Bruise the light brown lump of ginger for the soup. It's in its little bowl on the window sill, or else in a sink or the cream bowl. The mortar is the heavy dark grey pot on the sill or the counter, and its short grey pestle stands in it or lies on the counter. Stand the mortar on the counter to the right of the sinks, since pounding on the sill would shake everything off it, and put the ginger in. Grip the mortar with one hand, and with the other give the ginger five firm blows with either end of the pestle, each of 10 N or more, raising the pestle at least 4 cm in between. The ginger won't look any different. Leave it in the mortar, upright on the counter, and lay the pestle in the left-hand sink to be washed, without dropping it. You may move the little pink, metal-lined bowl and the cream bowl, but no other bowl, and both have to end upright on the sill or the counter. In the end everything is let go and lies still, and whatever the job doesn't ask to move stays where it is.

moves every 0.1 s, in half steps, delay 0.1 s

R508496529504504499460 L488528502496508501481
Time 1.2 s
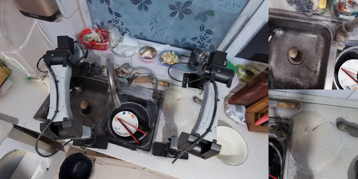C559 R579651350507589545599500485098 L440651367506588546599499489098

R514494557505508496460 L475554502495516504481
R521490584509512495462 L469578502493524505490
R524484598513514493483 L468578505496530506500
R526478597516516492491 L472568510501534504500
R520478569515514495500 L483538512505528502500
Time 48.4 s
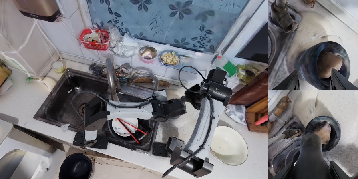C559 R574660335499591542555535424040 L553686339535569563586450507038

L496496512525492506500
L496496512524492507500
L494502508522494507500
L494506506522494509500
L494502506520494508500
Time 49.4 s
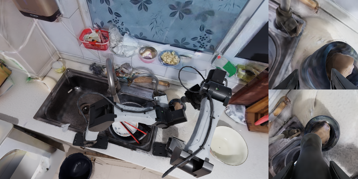C559 R574661335500591541555535424040 L553691338529563572589454504038

L496488506511498500500
L498490505507498502500
L499494503
L499496503
hold
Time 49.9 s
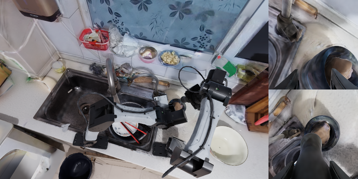C559 R574661335500591541555535424040 L552689339528560575589454504038

hold
hold
R499490503501502496490 L510512505
R499480504502506489490 L521526512500502500500
R502472506503510484490 L527536516
R506468506505512483490 L530534519
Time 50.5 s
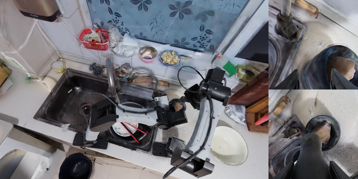C559 R573660335500591541556534424040 L553692340527560575590456503038

R512472504505512485490 L524520515498502494500
R515482499502512489490 L521512516497500492500
R513488500501510491490 L519508517497500491500
R511488500502506493490 L521510516497500492500
R511488500502506493490 L518510515497500492500
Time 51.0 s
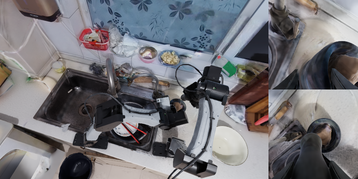C559 R573658336506590542555532423040 L556697341527560576590457502038

R509488501502504495490 L517510513495500493500
R508490499502504495490 L515510514495500493500
R504496499 L516512516495500493500
L515512514495502493500
L512510511496502495500
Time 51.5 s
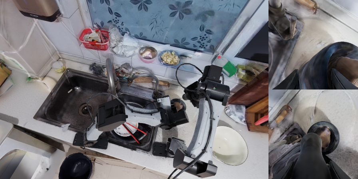C559 R574656336509590543554532422040 L558699342527559576590456502038

L509508507494502496500
L506506506495502498500
L506506506495500498500
L506506506494500496462
L506506504495500498462
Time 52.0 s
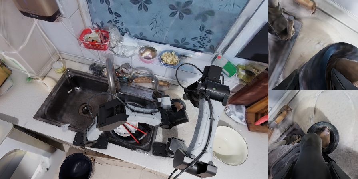C559 R574656336509590543554532422040 L559698343528559576589455501030

L496512501496502501478
L496512499496500501478
L496514499496500499478
L496512499
L496512499
L496512499
L496512499
L496512499
L496512499
L496512499
L496512499
L496512499
L496512499
L496512499
L496512499
L496512499
R500530506490498501490 L496512499
R498560511479498505490 L496512499
R498586518468498507490 L496512499
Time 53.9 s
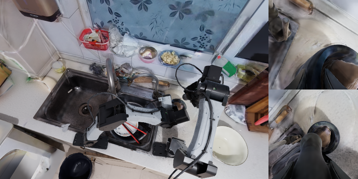C559 R574657336509590542554531422040 L560698344529559576589455500022

R500600519464498506490 L496512499
R503600520468498505490 L496512499
R503588516473500503490 L496512499
R501588510483502500490 L496512499
R498592507489502500490 L496512499
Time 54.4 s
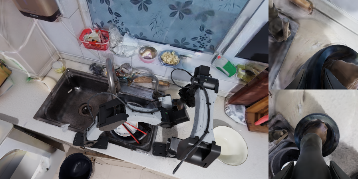C559 R573673340503597525556519419040 L560698344529559576589455500022

R497612503489502500490 L495512498
R502562499484502502490 L495512493
R509512497476504504490 L496512489
R512474479482506502490 L495514487
R514434468499506498490 L495514485498502505490
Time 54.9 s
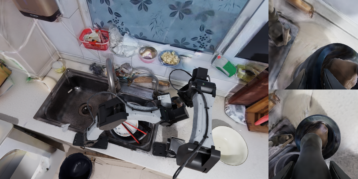C559 R572674342504595531557523421040 L559698346529558576588453502021

R512402456521506495490 L495514485498502505490
R510376450533506491490 L495514485498502505490
R503412461523502494490 L495514487498502505490
R498462475506500498490 L493514487498502505490
R497506486492498503490 L493514487498502505490
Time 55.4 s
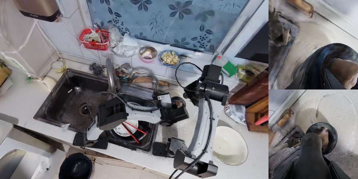C559 R574655337511588546554533423040 L559698346529558576588453502021

R499514492491498503490 L495514485498502505490
R501510496492498503490 L495514485498502505490
R501508496 L495514485498502505490
R501506496 L495514487498502505490
R501504497 L493514487498502505490
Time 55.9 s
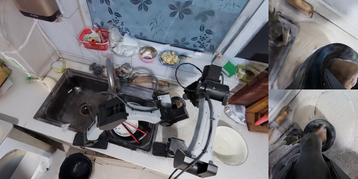C559 R574656336510590543554531422040 L559698346529558576588453502021

L493514487498502505490
L495514485498502505490
L495514485498502505490
L495514485498502505490
L495514487498502505490
R493506528492500501490 L495514487498502505490
R486514556482498502490 L493514487498502505490
